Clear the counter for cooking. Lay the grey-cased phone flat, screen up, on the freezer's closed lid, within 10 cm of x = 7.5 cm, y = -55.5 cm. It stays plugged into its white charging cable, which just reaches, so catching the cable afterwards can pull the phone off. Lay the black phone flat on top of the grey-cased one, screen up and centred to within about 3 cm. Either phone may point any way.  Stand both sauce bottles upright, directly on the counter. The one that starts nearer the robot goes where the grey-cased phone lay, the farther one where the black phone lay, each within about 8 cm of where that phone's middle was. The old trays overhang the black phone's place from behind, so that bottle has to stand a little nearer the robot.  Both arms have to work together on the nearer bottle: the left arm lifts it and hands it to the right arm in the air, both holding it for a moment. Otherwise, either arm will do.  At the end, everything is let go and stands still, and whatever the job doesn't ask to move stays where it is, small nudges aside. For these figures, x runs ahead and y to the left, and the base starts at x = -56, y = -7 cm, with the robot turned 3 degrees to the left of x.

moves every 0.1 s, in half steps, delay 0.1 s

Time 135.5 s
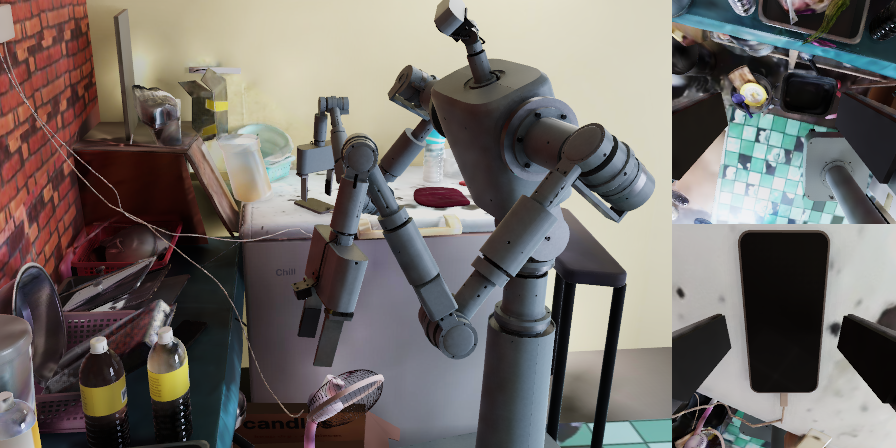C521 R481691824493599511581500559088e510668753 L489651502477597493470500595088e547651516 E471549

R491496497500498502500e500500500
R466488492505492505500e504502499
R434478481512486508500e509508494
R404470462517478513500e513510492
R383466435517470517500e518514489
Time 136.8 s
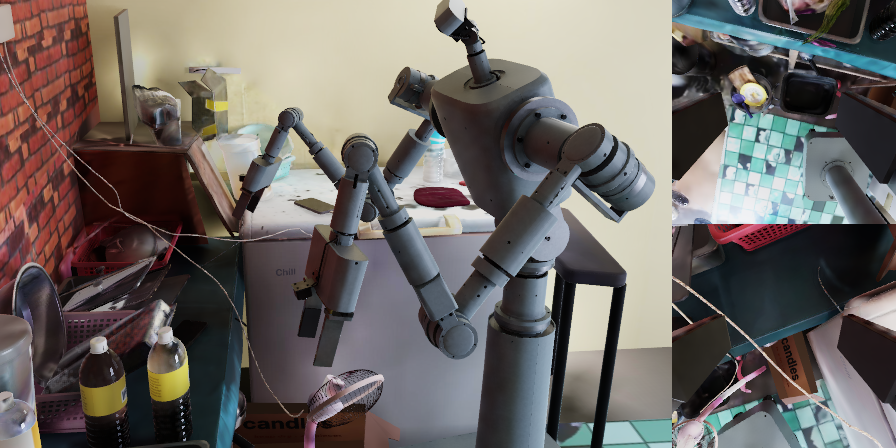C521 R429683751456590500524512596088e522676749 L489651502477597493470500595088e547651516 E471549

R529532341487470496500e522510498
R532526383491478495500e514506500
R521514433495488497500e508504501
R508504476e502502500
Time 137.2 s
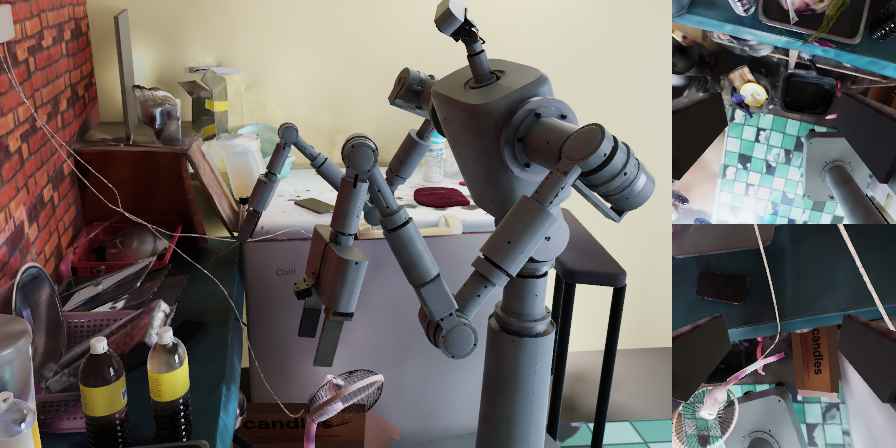C521 R434689720459590484504520598088e526678748 L489651502477597493470500595088e547651516 E471549

R501502496
hold
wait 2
R492506491e497500496
R470520471500504500500e488498488
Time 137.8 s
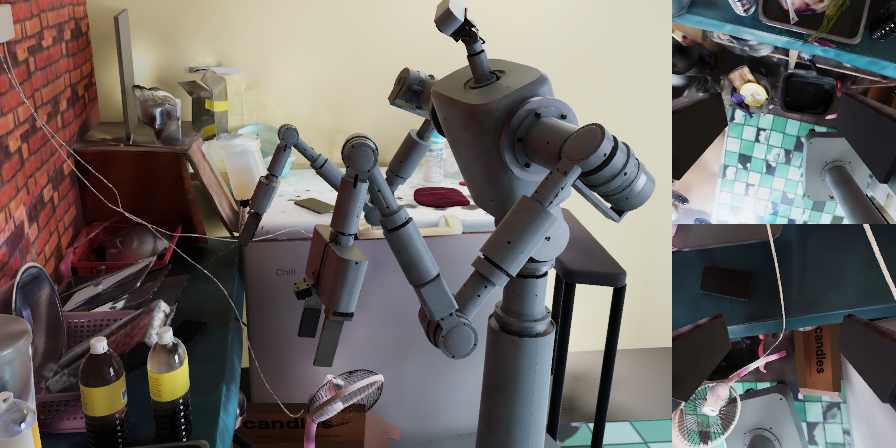C521 R434690718460590483503520598088e526678748 L489651502477597493470500595088e547651516 E471549

R447542442500508500500e480498477
R429560417503508504500e470496469
R419574400507510505500e463492462
R416582391512508508500e455488455
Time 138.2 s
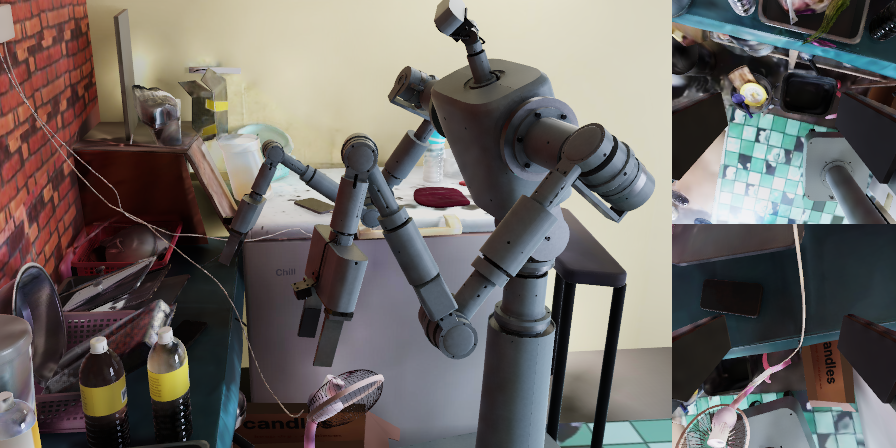C521 R421701704457589487510519598088e521677743 L489651502477597493470500595088e547651516 E471549

R415586387517504513500e454486455
R419580397518504519500e454482457
R425570410518500523500e457482461
R434558426518496523500e459480465
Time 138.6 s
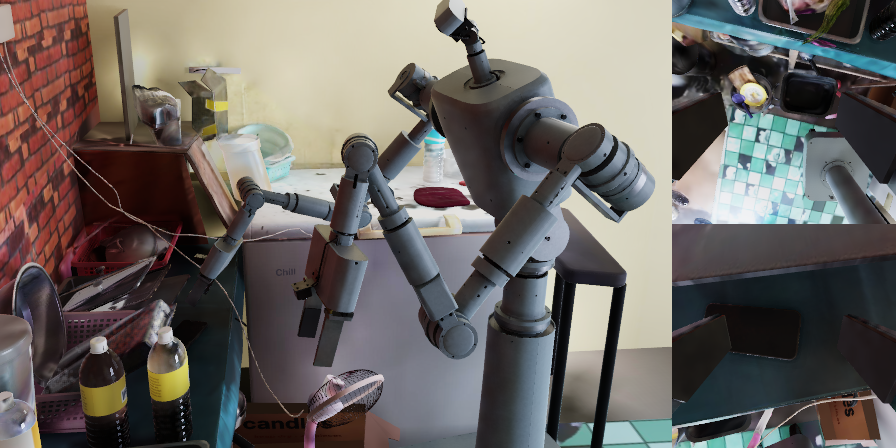C521 R403718682445584499513509599088e512674734 L489651502477597493470500595088e547651516 E471549

R443546443516494522500e465482472
R457530463513496516500e474484478
R476514478508496511500e483490487
R492504491e495498497
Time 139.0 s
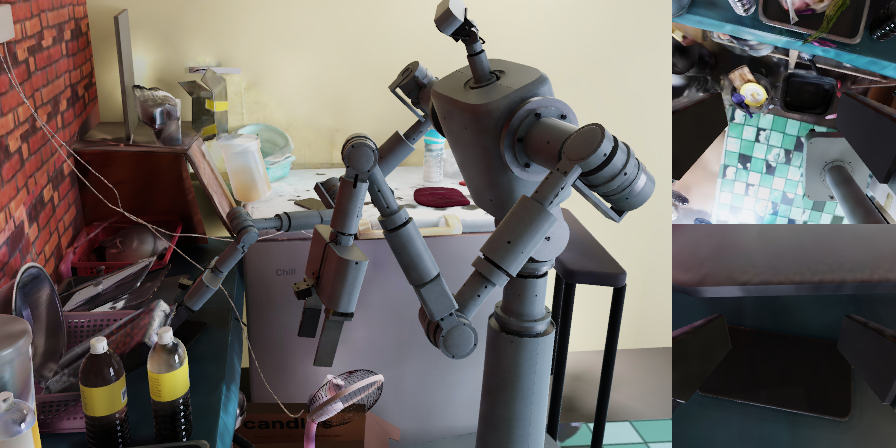C521 R392727672435575506510501600088e505671729 L489651502477597493470500595088e547651516 E471549

hold
hold
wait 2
R492504503500500500492
R487508504500500500492
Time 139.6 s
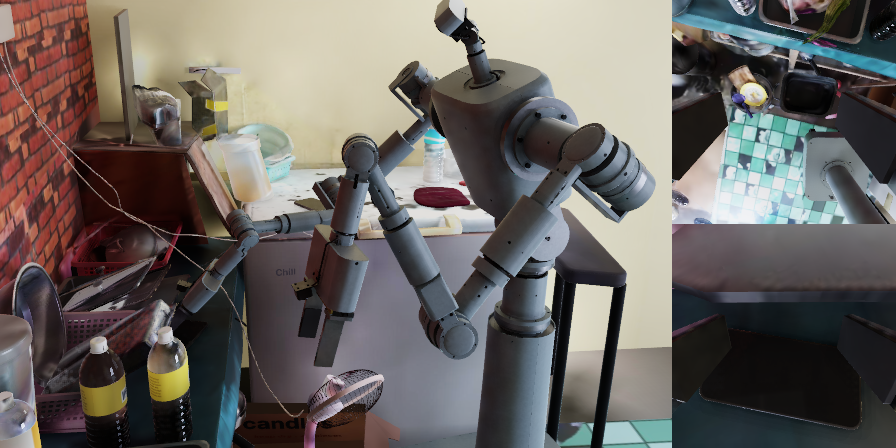C521 R391727671433574506508500600085e505671728 L489651502477597493470500595088e547651516 E471549

R487510506500500500484
R487510506500500500484e511504480
R485508509500500500484e512506476
R487508506500502498484
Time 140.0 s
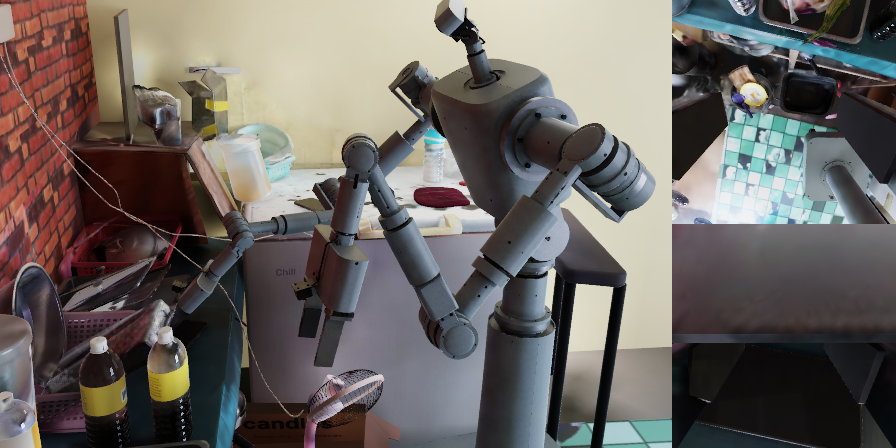C521 R387728672432573506508500600065e505671726 L489651502477597493470500595088e547651516 E471549

R489512506500500498484
R487510506500500500484
R487510506500500500484e505502483
R487510504500500500484e509502480
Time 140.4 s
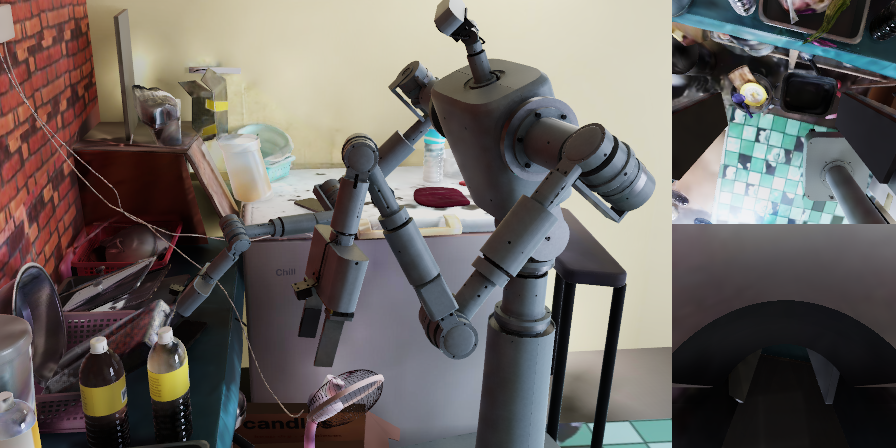C521 R384731674433574506509500600033e505670724 L489651502477597493470500595088e547651516 E471549

R492514503500502500485
R498518502500500500491
R502514500
R506512499
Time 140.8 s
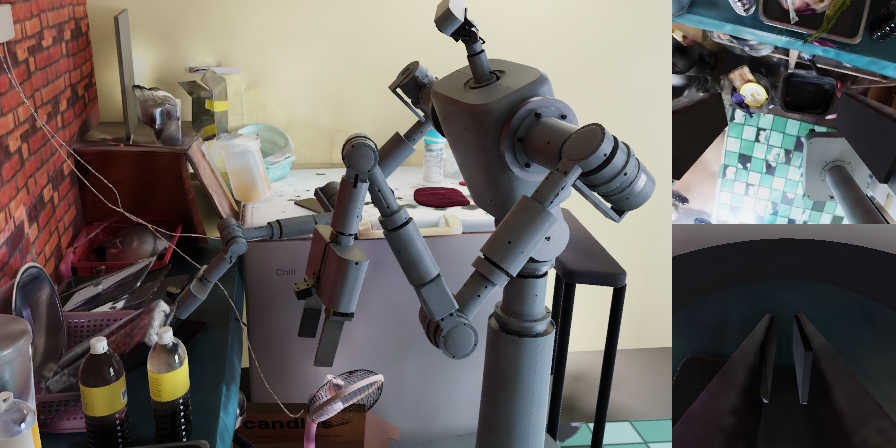C521 R383733674433574506509500600014e505670722 L489651502477597493470500595088e547651516 E471549

R514508498e522512486
R521504494e529514483
R525502492
R523500494
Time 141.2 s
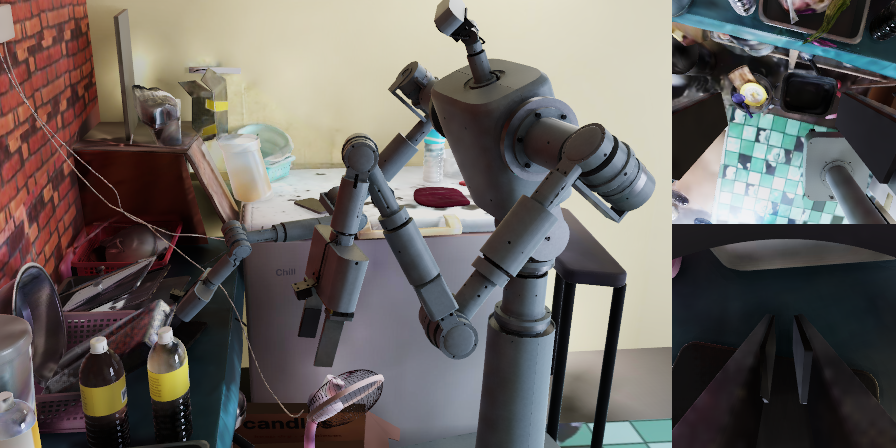C521 R386734674432573506509500600013e509672720 L489651502477597493470500595088e547651516 E471549

R521500494
R521502492
R521502492
R523500494e527512489
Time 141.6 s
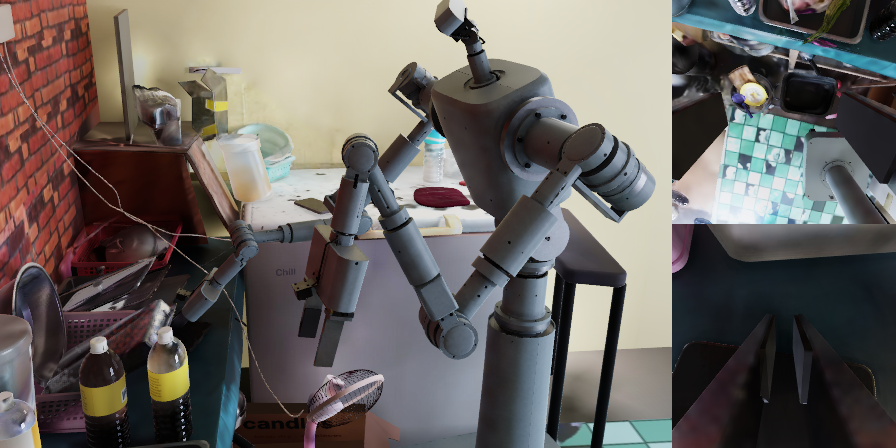C521 R390734673432573506509500600013e513674720 L489651502477597493470500595088e547651516 E471549

R523502494e528512487
R525504492
R523502494
R523502494
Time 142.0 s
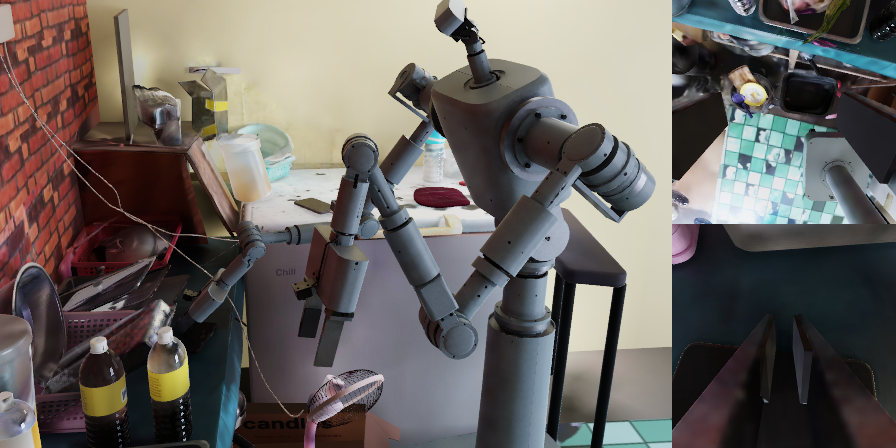C521 R394734671432573506509500600013e518676719 L489651502477597493470500595088e547651516 E471549

R523502494
R521502492
R513502496
R508490499500500500540
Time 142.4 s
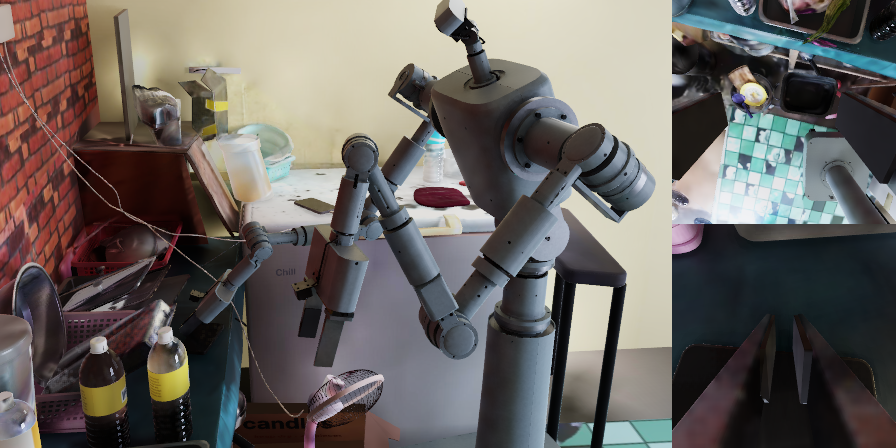C521 R399734670432573506509500600013e521678719 L489651502477597493470500595088e547651516 E471549

R510480498500500500540
R506484497500500500540e510502490
R506486497500500500537e510502490
R510484496500500500521
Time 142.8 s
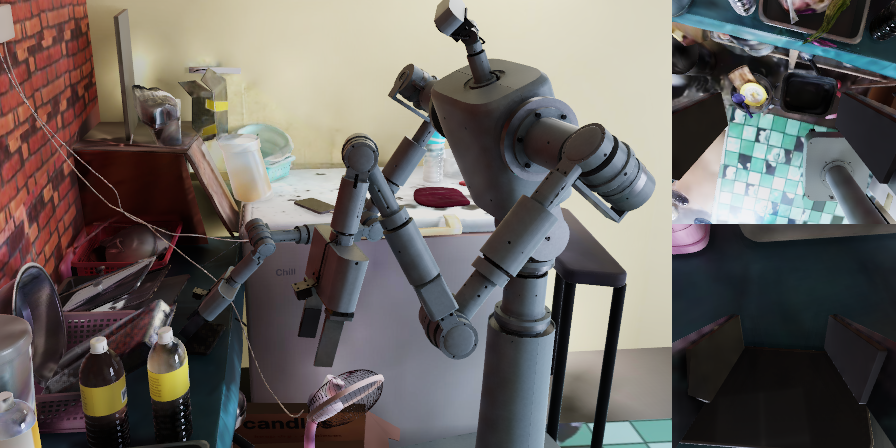C521 R401731669433574506509500600075e522678718 L489651502477597493470500595088e547651516 E471549

R510482496
R510484496
R510484496
R512484498
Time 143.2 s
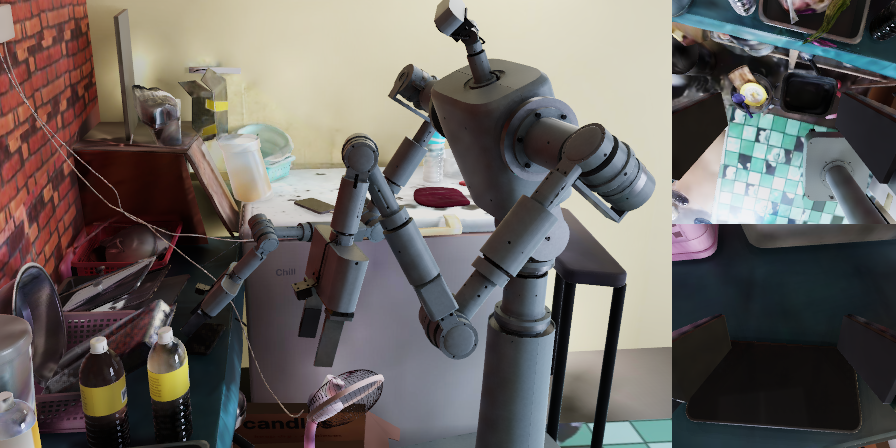C521 R403728668432574506509500600088e524679718 L489651502477597493470500595088e547651516 E471549

R506490499
hold
hold
hold
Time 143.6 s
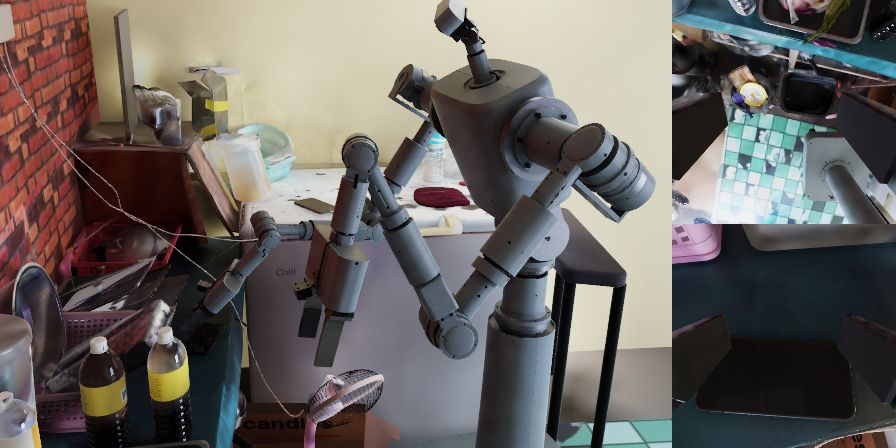C521 R404726668432573506509500600088e524679718 L489651502477597493470500595088e547651516 E471549

R500502500500498498500e498500500
R501504504503494493500e496498499
R504504510506490489500e491496495
R506508511507486484500e487494496
R504506510509482482500e483492495
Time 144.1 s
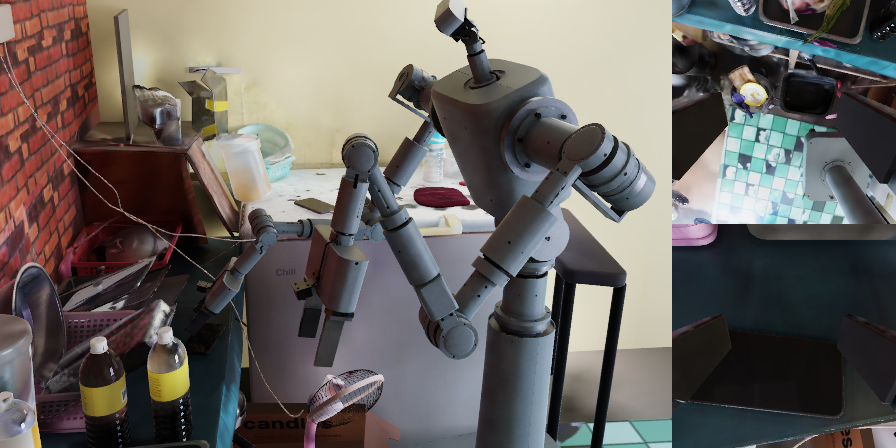C521 R405727670437578505502496600088e523679718 L489651502477597493470500595088e547651516 E471549

R505504507509476480500e481490493
R509500503506472479500e481490493
R510498500502472479500e481490493
R510494496501472484500e483490495
